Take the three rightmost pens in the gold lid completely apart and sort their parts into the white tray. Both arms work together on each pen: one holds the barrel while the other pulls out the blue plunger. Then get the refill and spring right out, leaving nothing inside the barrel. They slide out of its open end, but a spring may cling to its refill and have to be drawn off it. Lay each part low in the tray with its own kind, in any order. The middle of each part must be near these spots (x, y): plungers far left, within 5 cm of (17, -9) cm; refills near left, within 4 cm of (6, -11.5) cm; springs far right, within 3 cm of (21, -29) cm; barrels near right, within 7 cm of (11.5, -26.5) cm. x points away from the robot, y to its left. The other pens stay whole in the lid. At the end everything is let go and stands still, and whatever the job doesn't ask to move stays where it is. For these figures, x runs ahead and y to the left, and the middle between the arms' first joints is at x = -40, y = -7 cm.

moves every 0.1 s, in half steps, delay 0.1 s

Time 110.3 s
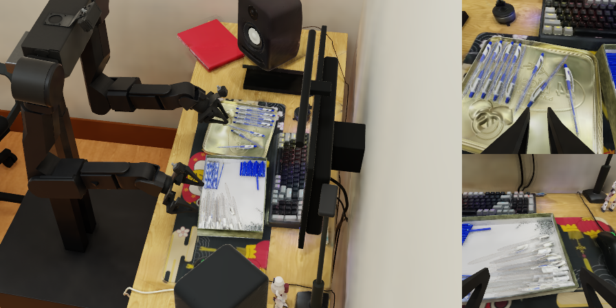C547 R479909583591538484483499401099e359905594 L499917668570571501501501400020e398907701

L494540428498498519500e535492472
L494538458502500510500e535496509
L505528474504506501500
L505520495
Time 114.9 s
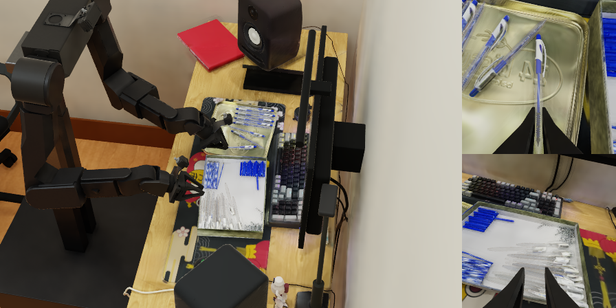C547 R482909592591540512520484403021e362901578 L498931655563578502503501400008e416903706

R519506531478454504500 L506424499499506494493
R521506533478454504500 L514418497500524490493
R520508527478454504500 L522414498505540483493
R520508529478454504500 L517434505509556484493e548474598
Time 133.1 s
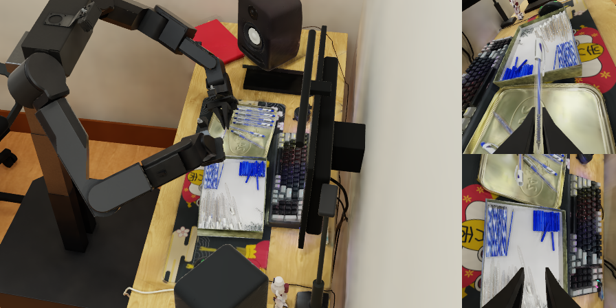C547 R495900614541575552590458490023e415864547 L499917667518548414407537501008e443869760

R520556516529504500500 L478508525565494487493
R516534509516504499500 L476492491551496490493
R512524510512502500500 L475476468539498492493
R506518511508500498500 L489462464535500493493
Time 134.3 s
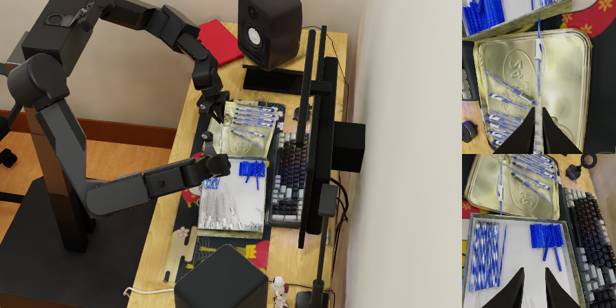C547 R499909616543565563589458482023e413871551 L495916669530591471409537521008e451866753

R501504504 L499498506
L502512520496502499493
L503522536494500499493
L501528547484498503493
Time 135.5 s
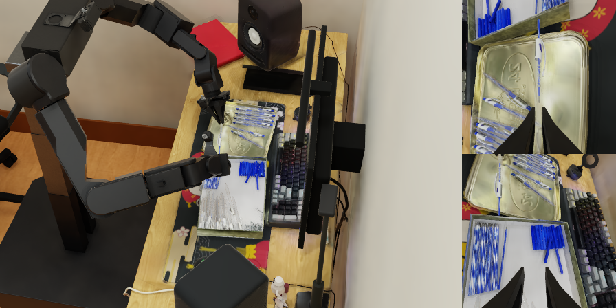C547 R499909617543565563589459482023e413871551 L495920672528580446410541513008e443866762

L502504520
L501502514
L501500504
hold
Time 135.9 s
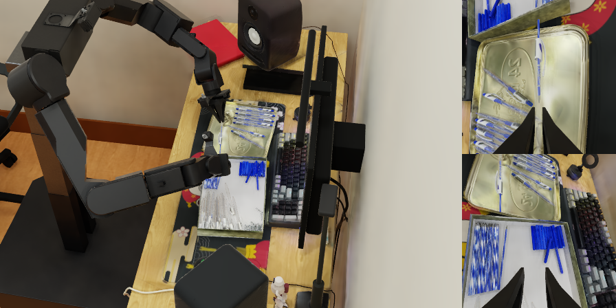C547 R499909617543565563589459482023e413871551 L495920675528580448409540513008e442866764

hold
R493498506 L501500504490500502493
R488498511 L500500508482500504493
R479494517 L504504511478500504493
R478486523 L509502504476504505493
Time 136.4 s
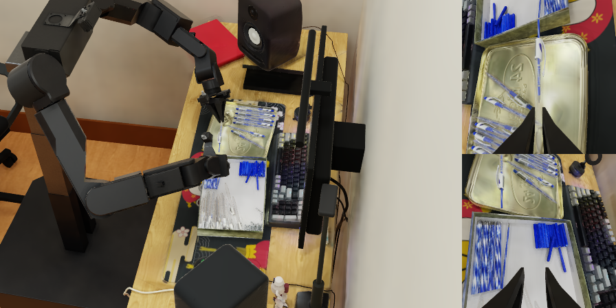C547 R497911617542566562590460482023e412872551 L495920675526574438409540509008e441865764

R480484522 L518490468482512502493
R480486520 L524478438491520498493
R482490520 L528462405495516495493
R486492519 L517454384497512496493
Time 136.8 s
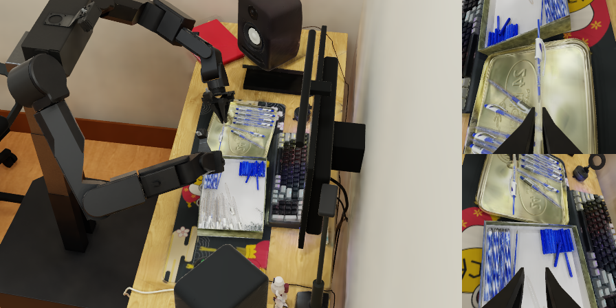C547 R493910621543566562589459482023e410874552 L499917669522570432410541514008e444866761

R491496518 L497468407500508500493
R496500519 L501478434
R502506518 L502484459
R505514515 L502486469
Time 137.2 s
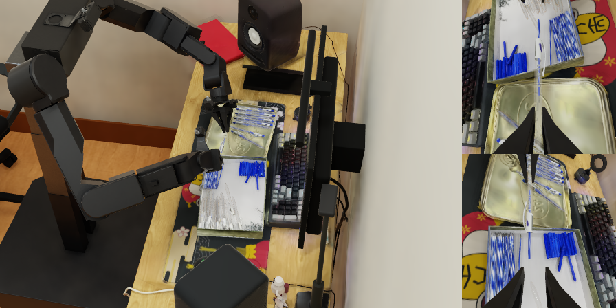C547 R493911623543565563589458481023e409876553 L499914657520571432410541516008e450868753

R508514511 L500486471500504498493
R506516507 L499486476
R505510503 L500484480
R505506503 L500486482
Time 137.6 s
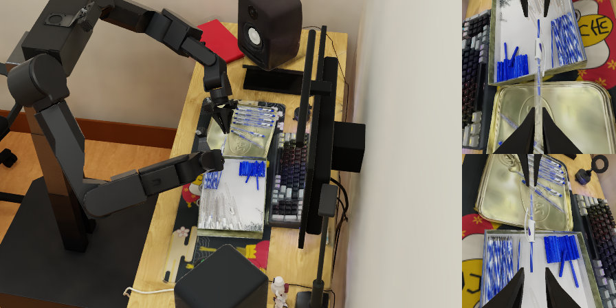C547 R494913625543564563589459481023e410877554 L499914655520571433410541517008e451868751

R505500503 L500486482
R503498504 L500486482
L499490484
L496496491
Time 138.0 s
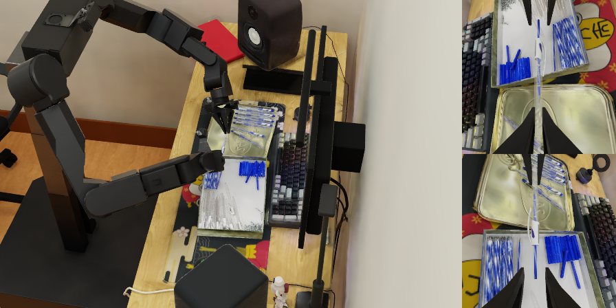C547 R494914625543565563589459481023e410877555 L499913654520570432411542517008e451868751

R502496502 L497498496
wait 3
R502496500
R502496500
hold
hold
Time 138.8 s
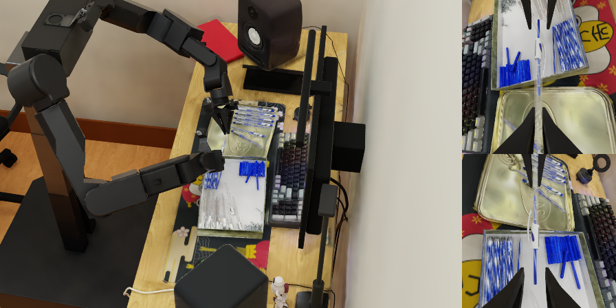C547 R494914625543565563589459481023e411877555 L499913653519570432411541517008e452868750

hold
hold
R500500500502500500477
R500500500502500500477
R500502498500500500489
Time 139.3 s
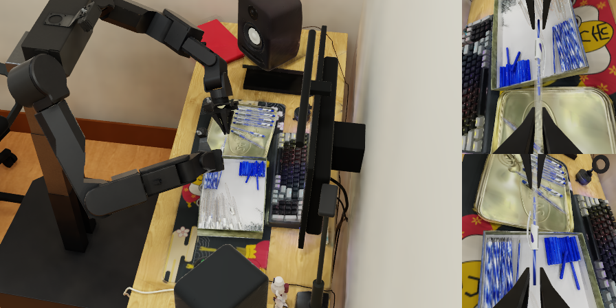C547 R494914625543564564589459481001e411877555 L499913653519570432411541518008e452868750

hold
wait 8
R498496498496500503500
R498492498495500503500
R500480502492500502499 L500498500498500500493
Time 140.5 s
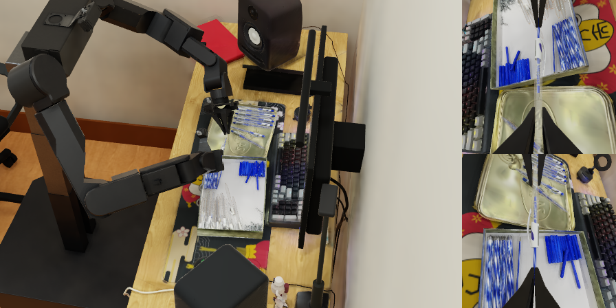C547 R494914625542566562590460482001e411876555 L499913653519571432411541518008e452868750

R502474502486500501500 L502498500496500501493
R503468505482500502500 L502498500490500502493
R504464511480500502500 L502502502486498503493
R503460516478498502500 L499506504483498506493
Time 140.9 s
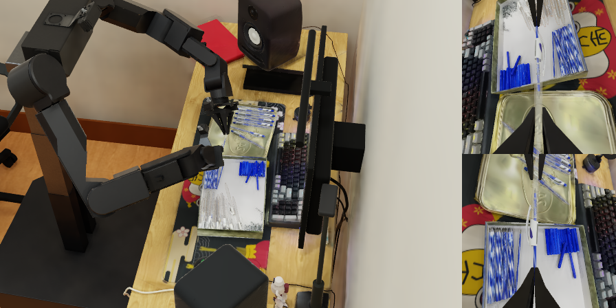C547 R494911623541576550591460486001e414874555 L499912652518566427410541516008e451868750

R501458516478496502500 L497506505479498506493
R499456506476496503500 L498512511479498506493
R496450499476496503500 L498512513477498507493
R495444487478496502500 L499514516477498507493
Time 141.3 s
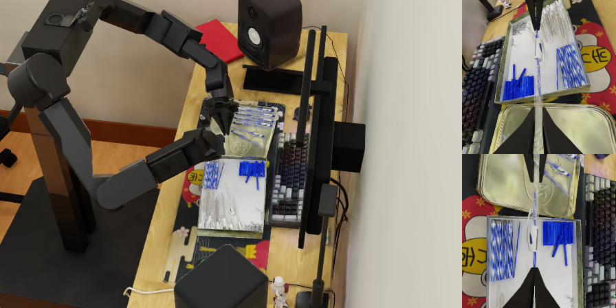C547 R493903622537586535593463494001e420870556 L498910649515552416409541509008e449870751

R495442476478496502500 L500518520477496509493
R496440468480498500500 L503524524479494508493
R495438454482498500500 L503528526481494508493
R491444447485500499500 L503530524486496509493
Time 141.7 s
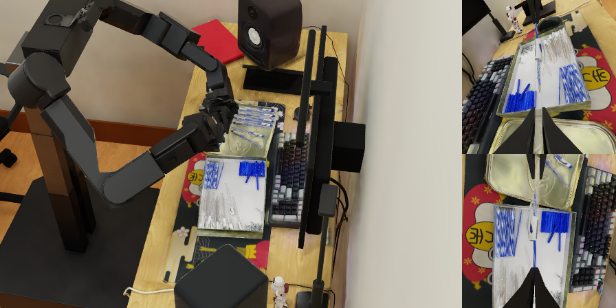C547 R492893617533591523594466500001e425861553 L498908649512534407408539502008e447872752

R492450453491500498500e502426451 L502526520487496507493
R490460461e496428450 L501522514491496506493
R490464453 L496524511493498506493
R490478471 L498518511497498505493
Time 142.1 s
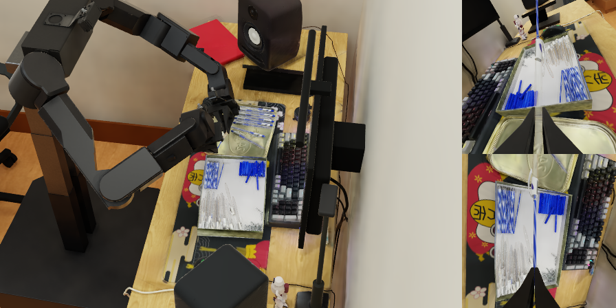C547 R491885608534592519594465501001e424851545 L499909651513526404407536497008e446873752

R491486484 L495518507
R493490493e497474484 L493514506
R495490497e500474488 L493512506
R497490495 L495512505
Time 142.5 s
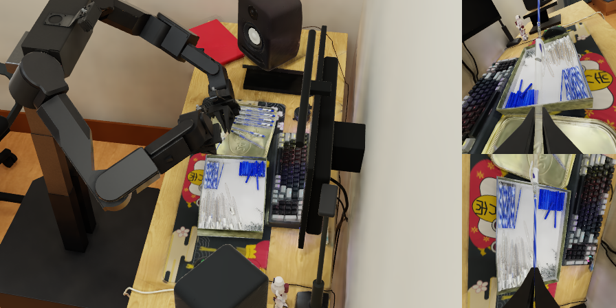C547 R491884606534592519594465501001e423848543 L499910652513526404407536497008e445873752

R496494499 L496510503
R494496501 L500504502
R496496499
R496498499
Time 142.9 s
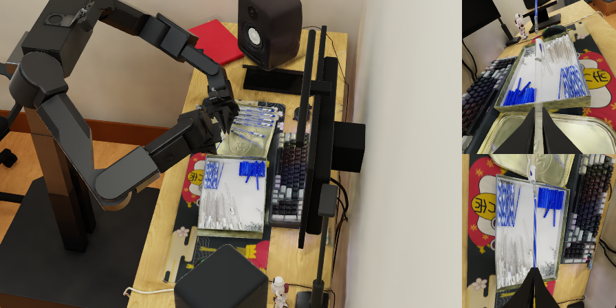C547 R490884606534592519594465502001e423846542 L499911652513526404406535497008e445874752

hold
hold
hold
hold
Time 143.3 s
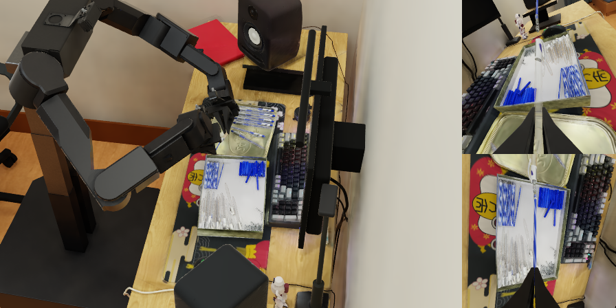C547 R490884606534592519594465502001e423846542 L499911652513526404406535497008e445874752

hold
hold
hold
hold
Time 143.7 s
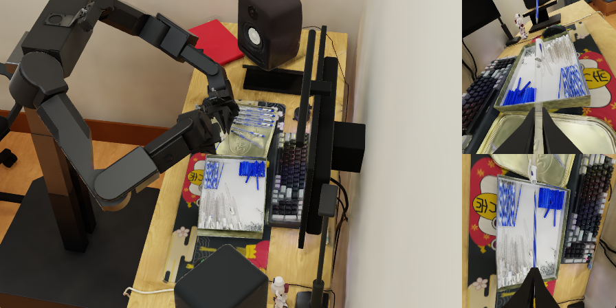C547 R490884606534592520594465502001e423846542 L499911652513526404406535497008e445874752

hold
hold
hold
hold
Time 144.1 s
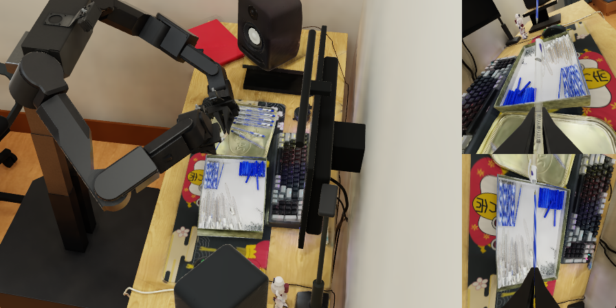C547 R490884606534592520594465502001e423847542 L499911652513526404406535497008e445874752

R498512502504500501500 L505502493508496498493
R499526504511502502500 L508504488516492497493
R497568505523506503500 L511496475521488494493
R493600507536508505500 L511490465525488491493
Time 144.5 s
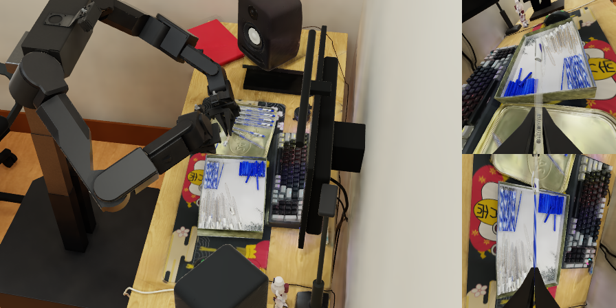C547 R490887609536589529593463499001e420851542 L502915652521540411407537495008e445875751

R487632505545512509500 L510486457525488491493
R487640507549512509500 L514484458527488491493
R489632508539512512500 L516482460526488489493
R494618509530510516500 L522476459526488489493
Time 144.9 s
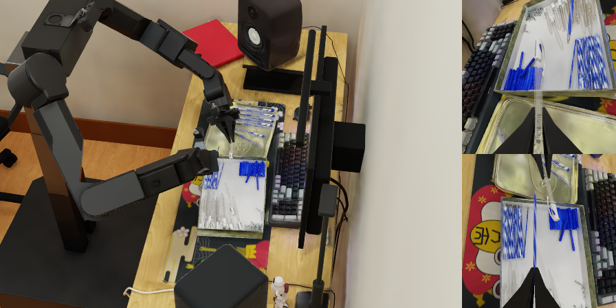C547 R487912609534577554594470483001e411865544 L504918647533558425409541492008e446877746

R502586518517506513500 L517474464518492490493
R503566514505506513500 L512476469511498492493
R500548510502502508500 L507486484509500492493
R496540511 L510486490507500493493
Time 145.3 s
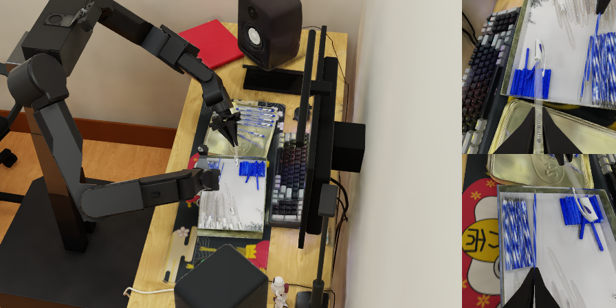C547 R488923611532574559595477478001e410870547 L507917643538564434411545492008e448878740

R496528511 L508484490503500495493
R496522511 L506482489
R496516513500498502514 L506482491
R496516513498500502512 L507484493
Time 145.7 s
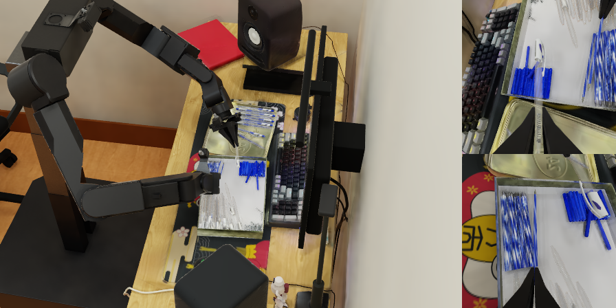C547 R488925610531574559595478478002e410870548 L507917643539565435411545492008e449878740

R496514513498500502509 L507482493
R495512515 L507484493
R495512515 L503486493
R495512515 L499494496
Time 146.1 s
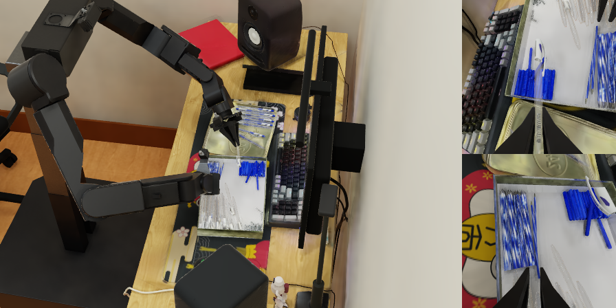C547 R488925611531575559595478478011e410870548 L508915642540565435412547492008e449877739

R496510511
R498506502
hold
hold
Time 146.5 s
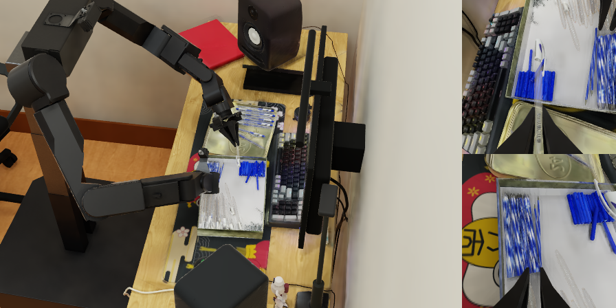C547 R488927612531575559595478478011e410871549 L508915642539565435412547493008e450877739

hold
R498486498 L504500487504500499493
R497472495 L507500476505498497493
R492442481 L513496453504498497493
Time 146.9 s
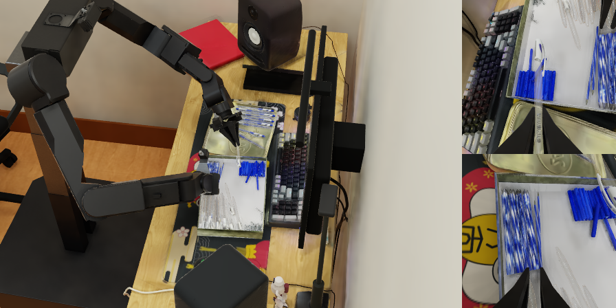C547 R487926612529576559595480478011e409870548 L508914640541565436413549493008e451877737

R491422463501498494500 L513502444506498499493
R490430412501500485510 L519506441510496498493
R491442384502500481510 L518506439509496496493
R486460362498500480507 L518508435512496498493
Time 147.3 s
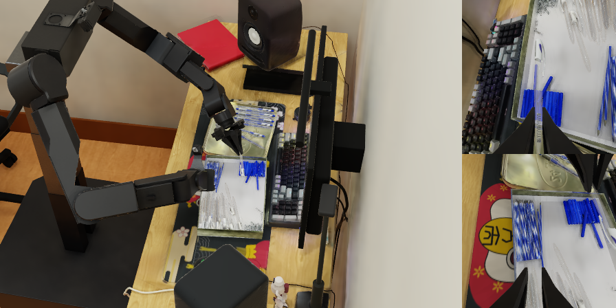C547 R484916602532571562595475480020e404865541 L511913628544567440415552494008e455877725

R482464361500500480500 L518512435514496499493
R484466379500500482500 L518512429516496497493
R483474393499500486500 L518514427518496498493
R485482424500500490500 L514516428518496500493
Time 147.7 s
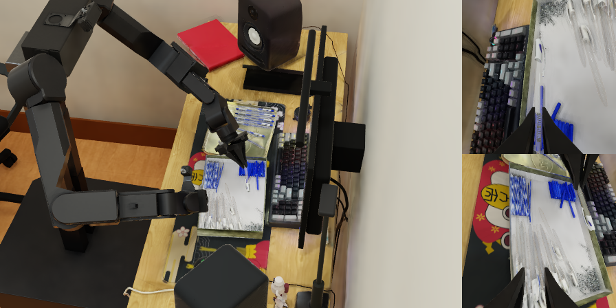C547 R481910580540565564591462482021e394856531 L514914613547571448416554498008e460874709

R490488439499502494500 L517516431518496498493
R493492456 L515520452527496501493
R495496466498502498500e484494493 L511526473536496505493
R497494474e487496495 L510520490534496505493
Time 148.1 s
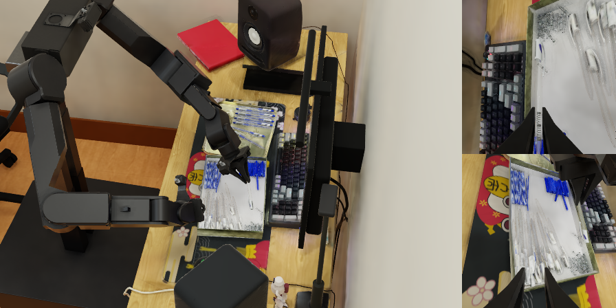C547 R479909573541564564590460483021e391853529 L516915601548579461416554507008e463868692

R500490480 L508518498527496505493
R499492484 L505518505519498504493
R498492482 L504518507513498504493
R499492484 L504512507509498502493
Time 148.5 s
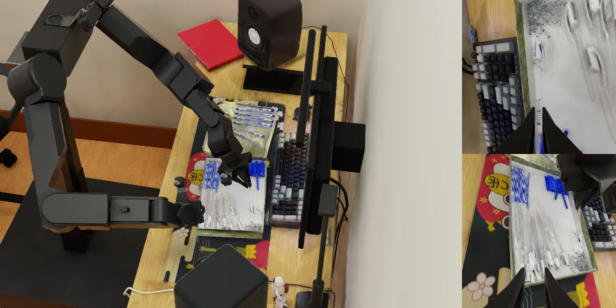C547 R479909572542564565590460482021e391853529 L517917600547584473416552513008e464863684

R498492482 L501510506507498503493
R499492484 L500506502
R499492484 L498506502
R500494488 L498502511
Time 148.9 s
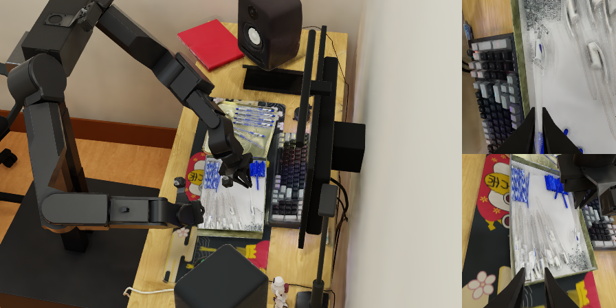C547 R479909571542564564590459482021e390852528 L517917600547585475415551514008e465862683

R501496494 L497500517e510494518
L497498517e511494524
L510496529
L514498528
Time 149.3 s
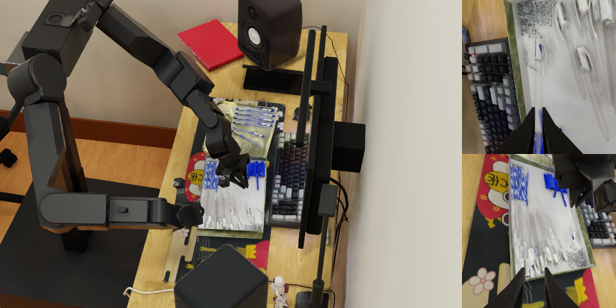C547 R479908570542564564589459482021e390852528 L515916601546585475415550515008e466861684

L508500521
L505502513
L504502511
L505506513
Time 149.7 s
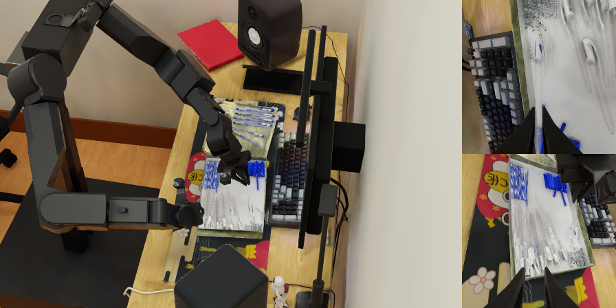C547 R479908570542564564589459481021e390852528 L515916602547585475415551515008e466861685

L505506513
L505506513
L504506511
L501504506
hold
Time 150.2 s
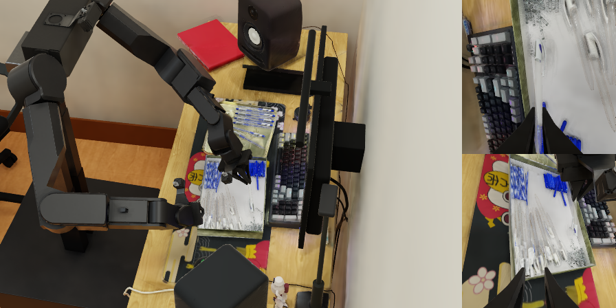C547 R479908570542564564589459481021e390852528 L516916603547585476415551515008e466861686

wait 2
L496500499493498504493
L491500496485496507493
L480504492469492517493
L467510488458490525493
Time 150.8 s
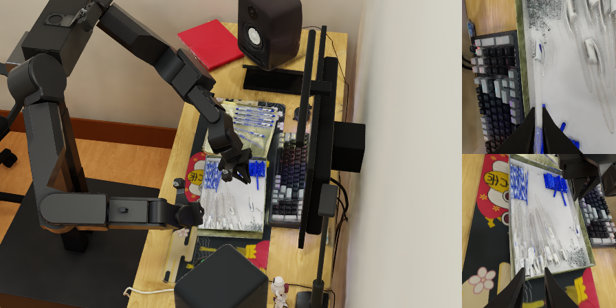C547 R479908570542564564589459481021e390852528 L515915601543584467412547507008e465864689

L456524484457488527493
L448534476457490529493
L443538469465494528493
L450538473474494524493
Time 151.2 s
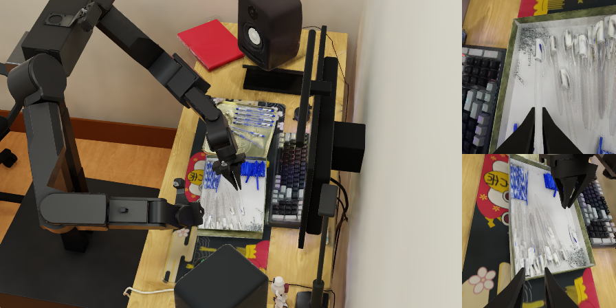C547 R479908570542564564589459481021e390852528 L506920597530578445405529490008e460873694

L467532478483496516493
L479534488489498508493
L486528491495500505493e499500494
L486526493e503496493
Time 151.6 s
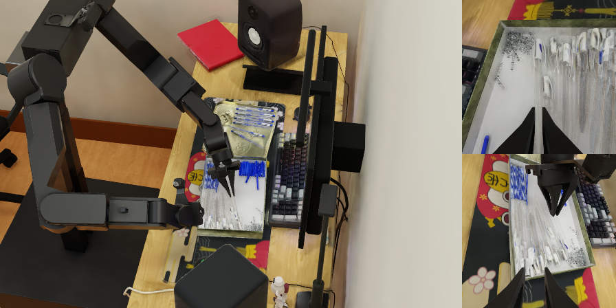C547 R479908570542564564589459481021e390852528 L503924595527574438404521484008e457877694

L493520495
L502510498
L502504498502500500514
L501500496502500498511
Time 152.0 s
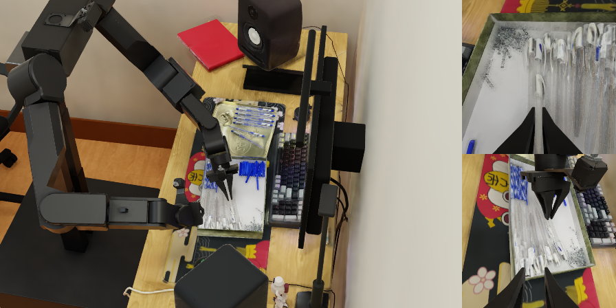C547 R479908570542564564589459481021e390852528 L501927595525574438403520485009e457877694

L501498494500500498509
L501500496
hold
hold
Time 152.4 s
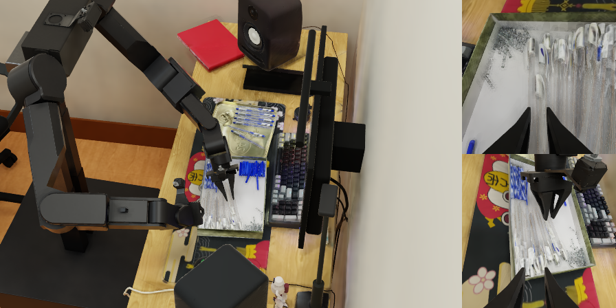C547 R479908570542564564589459481021e390852528 L502927596526574438403520485018e457877694

L497496495
L497496495
L497496496
hold
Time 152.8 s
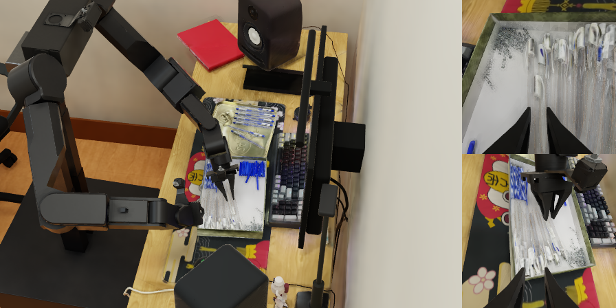C547 R479908570542564564589459481021e390852528 L502927595526574438403521485018e457877694

L498486502
L499472506
L500446520498498500500
L501434535498494502500
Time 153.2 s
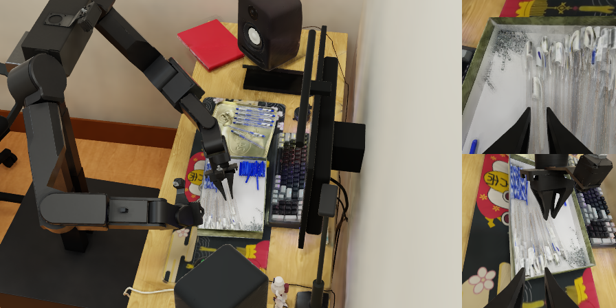C547 R479908570542564564589459481021e390852528 L500922595525576440403521486018e456877696

L510454578501482506500
L509482604504472511500
L497512635506464519500
L495520648506460521500
